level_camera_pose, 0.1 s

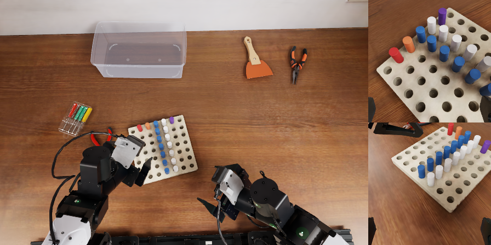R 74 679 90, -73 54 42, 50 0 86, 93. L -134 704 184, 35 66 67, 86 5 -50, 93. Camera 794, 1 93 37, 100 -1 0
R519670273427554542550500586093 L467676296535566567586505450093

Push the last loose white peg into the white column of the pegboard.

done
